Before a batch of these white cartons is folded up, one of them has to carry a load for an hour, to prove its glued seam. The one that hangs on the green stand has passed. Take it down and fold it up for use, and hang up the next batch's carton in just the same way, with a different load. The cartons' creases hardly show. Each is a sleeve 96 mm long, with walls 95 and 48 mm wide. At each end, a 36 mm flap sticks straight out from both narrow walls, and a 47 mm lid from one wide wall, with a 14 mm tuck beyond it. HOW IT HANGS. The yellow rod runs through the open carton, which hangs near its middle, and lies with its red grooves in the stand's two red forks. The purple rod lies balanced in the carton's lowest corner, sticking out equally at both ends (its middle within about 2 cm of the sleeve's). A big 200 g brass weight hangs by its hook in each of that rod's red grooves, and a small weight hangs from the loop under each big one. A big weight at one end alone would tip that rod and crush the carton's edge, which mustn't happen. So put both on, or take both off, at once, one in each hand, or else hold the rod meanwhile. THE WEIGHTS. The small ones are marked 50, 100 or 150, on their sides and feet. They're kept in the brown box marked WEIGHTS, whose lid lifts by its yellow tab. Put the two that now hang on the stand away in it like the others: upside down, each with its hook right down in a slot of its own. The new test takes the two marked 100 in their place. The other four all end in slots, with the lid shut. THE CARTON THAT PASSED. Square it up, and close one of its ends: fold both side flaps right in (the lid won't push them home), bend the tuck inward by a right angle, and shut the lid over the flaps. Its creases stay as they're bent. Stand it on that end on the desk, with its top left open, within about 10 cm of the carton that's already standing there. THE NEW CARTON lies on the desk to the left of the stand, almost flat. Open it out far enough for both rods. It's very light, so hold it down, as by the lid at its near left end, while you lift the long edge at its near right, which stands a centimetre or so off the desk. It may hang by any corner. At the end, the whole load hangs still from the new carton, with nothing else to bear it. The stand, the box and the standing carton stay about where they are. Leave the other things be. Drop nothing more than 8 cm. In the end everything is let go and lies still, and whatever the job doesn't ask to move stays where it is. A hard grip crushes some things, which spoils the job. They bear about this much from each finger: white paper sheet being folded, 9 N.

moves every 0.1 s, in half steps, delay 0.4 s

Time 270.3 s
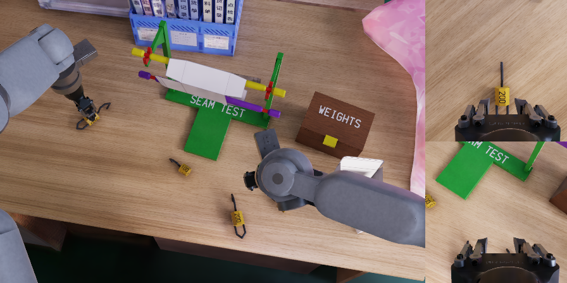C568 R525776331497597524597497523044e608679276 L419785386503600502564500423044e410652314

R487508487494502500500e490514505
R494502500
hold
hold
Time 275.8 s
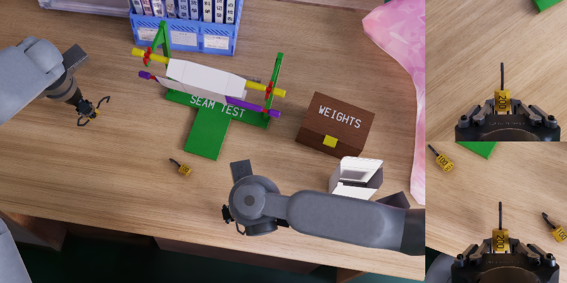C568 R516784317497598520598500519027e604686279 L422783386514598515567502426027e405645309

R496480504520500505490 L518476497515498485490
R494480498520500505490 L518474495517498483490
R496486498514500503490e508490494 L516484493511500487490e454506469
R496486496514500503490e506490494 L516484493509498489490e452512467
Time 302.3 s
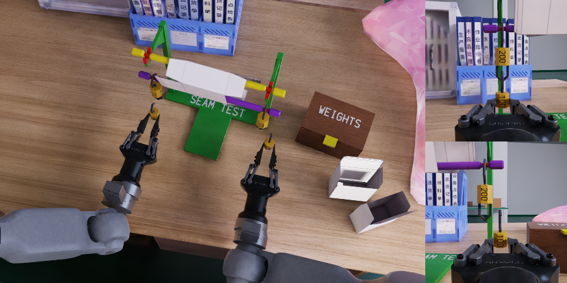C568 R535771358524496597597499476023e596737257 L464771379531499595595502469023e376709289

R505500522 L502500504
R510498530e495520480 L502500504
R508498530502502502490e492528470 L500500504e493514484
R513506513 L498500504e491516478
R499506514 L494502504
R485504519e481524487 L498500506
R483504523e477528481 L500500506
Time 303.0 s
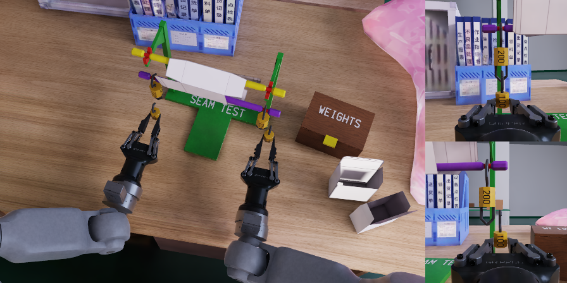C568 R536770364524495597597500476023e595739256 L465770380532499595595502468023e376710288

R493508512 L500500504
R488504507 L500500506e495514484
R482502505 L500500506e493516480
R478502505e479524481 L496502506
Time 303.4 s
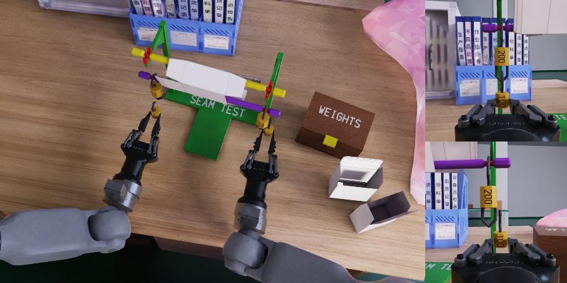C568 R535770368524495597597500476023e592742254 L465771380531499595595502469023e375712286

R488502503e482528473 L498500504
R498510494 L500500506500500502490
R499506490 L502500506
R495504488 L503498512e499514488
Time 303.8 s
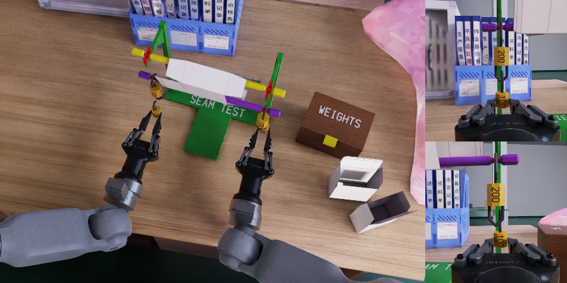C568 R531769370524494597597500476023e589745253 L465771381531499595595502469023e375713284

R495504486e494518472 L503498514e499518486
R495504486e492522466 L501502512
R497506486 L503502512
R495502488 L503500512
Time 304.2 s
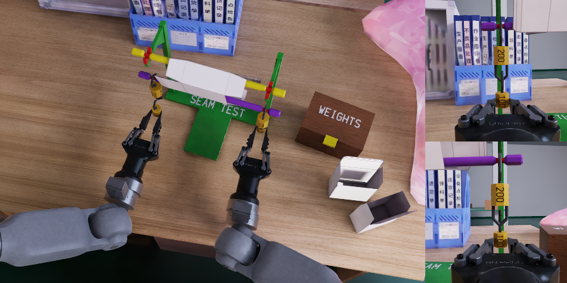C568 R531770369525494597597500475023e587748250 L466771383532499595595503468023e375714284

R495500490 L501498512
R495502488e495514476 L501498512e501514490
R495504488e492516470 L503500510e499516486
R498510492 L498504504
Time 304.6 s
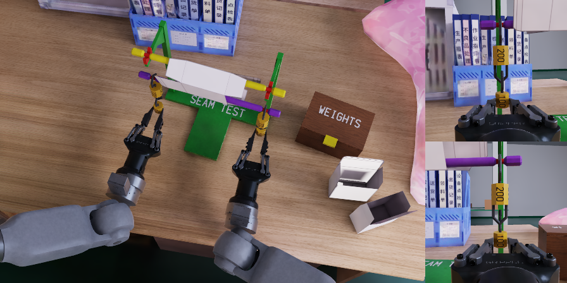C568 R530770367524495597597500476023e586751246 L466771384531499595595503469023e375717283

R498510496 L500508502
R498510498 L500510500
R498514498e491512482 L500510500
R496512498e489514481 L498510500
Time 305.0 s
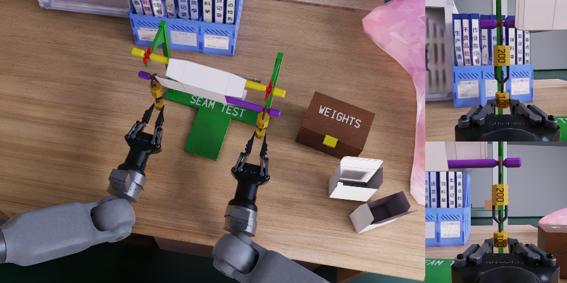C568 R530771365525495597597500475023e585753243 L467771386531499595595503469023e376718282

R500516496 L500510500e501518484
R500510498 L502508498e499516484
R498504498 L498504500
hold
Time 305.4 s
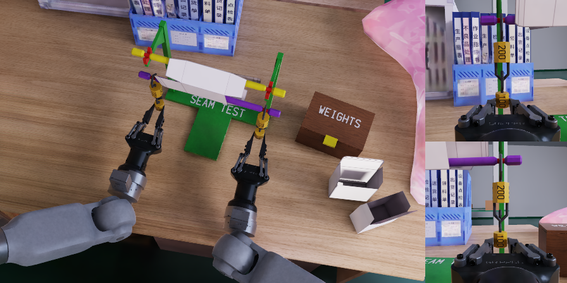C568 R530772365524494597597500475023e584754242 L466773387531499595595503469023e376720281

hold
hold
hold
R498502498498500500522 L500500500500500500522
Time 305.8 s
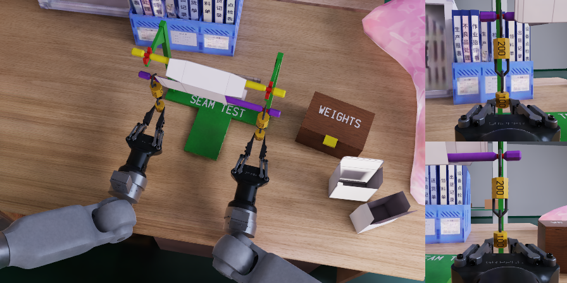C568 R530773365525495597597500475023e583754241 L467774386531499595595503469023e376721280

R500502500500500500522 L500500500500500500522
R500500500500500502517 L500500500500500500517
R500502500498500500505 L500500500500500500505
hold
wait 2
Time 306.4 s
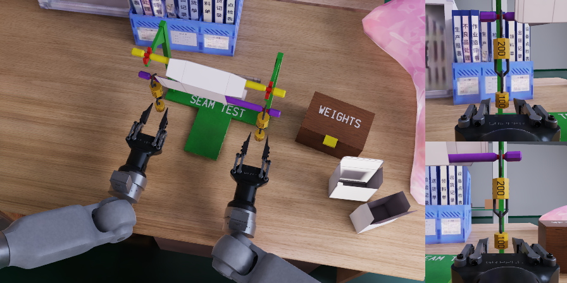C568 R530773365525495597597500475043e583755241 L467774386531499595595503469043e376721280

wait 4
R499500490 L496500492
R497502482 L493500482
R495504478 L493502478
R495504478 L497504478
R497502480e497510474 L497502480e491506480
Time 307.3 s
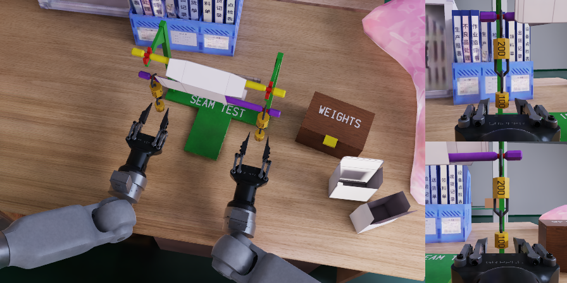C568 R530773365525496597597500475043e583755240 L466773386531499595595503469044e376721279

R497502482e494512472 L497502482e491508478
R499504486 L497500486
R497500490 L497498488
R497500490 L497500488
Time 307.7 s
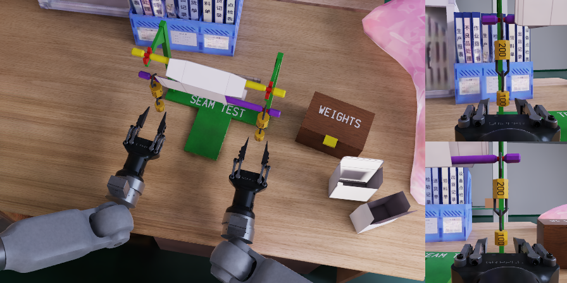C568 R528773361524495597597500476043e583755238 L465774382531499595595503469044e375721278

R499500488 L497502488
R497502488e493510476 L497500488e495506482
R497502488e491510474 L497502488e493508480
R497504488 L497502488
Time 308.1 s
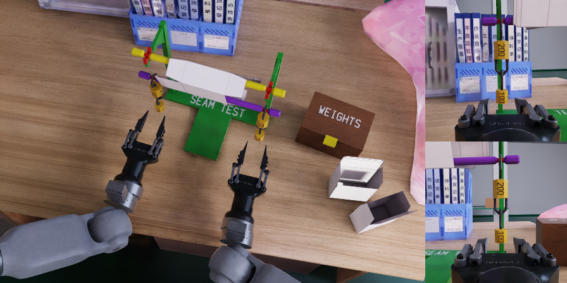C568 R528773359524496597597500476043e583757235 L464774380531499595595503469044e373721275

R495498490 L499500488
R495498490 L497500490
R497500490 L497500490
R497502488e493508478 L497500488
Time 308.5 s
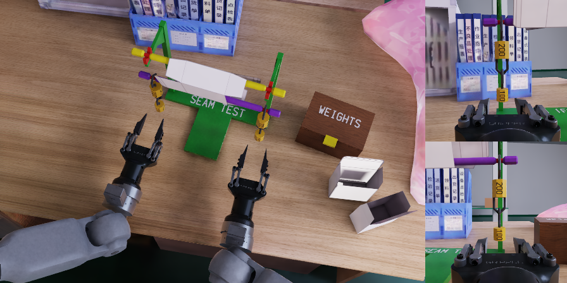C568 R528774356525496597597500475043e582758232 L464774378531499595595503469044e373722273

R497502488e493508476 L497500488e495506480
R499504488 L497502488e495508478
R496498494 L498500492
L502500496
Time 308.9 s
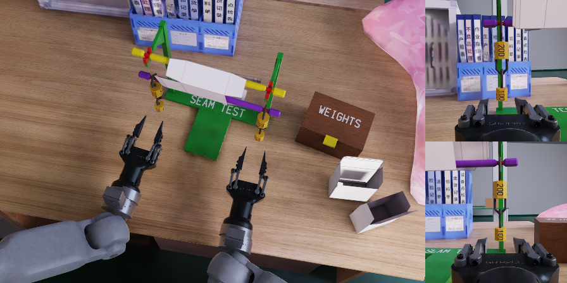C568 R527773355524495597597500476043e582758230 L463774377531499595595503469044e372722272

hold
hold
hold
hold
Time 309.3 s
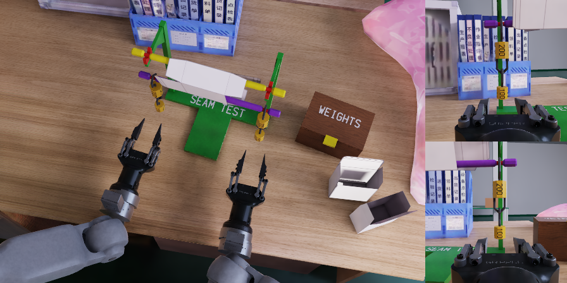C568 R527774354524496597597500476043e581759228 L463774375531499595595503469044e371722269

hold
hold
hold
hold
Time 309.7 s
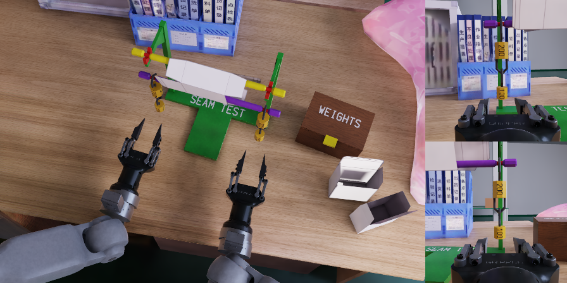C568 R527774353525496597597500475043e581759228 L463774375531499595595503469044e371722269

hold
hold
hold
hold
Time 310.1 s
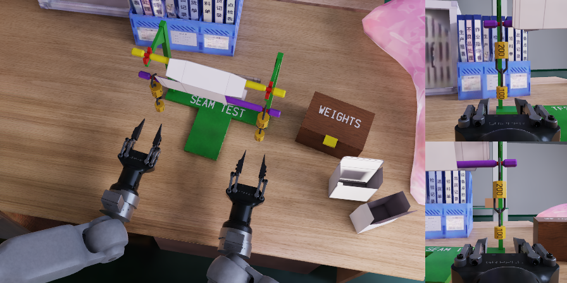C568 R527774353525496597597500475043e581759228 L463774375531499595595503469044e371722269

hold
hold
hold
hold
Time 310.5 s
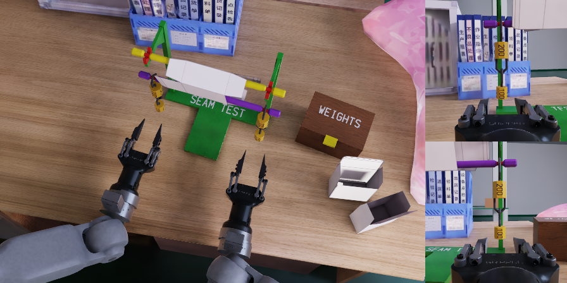C568 R527774353525496597597500475043e581759228 L463774375531499595595503469044e371723269

done
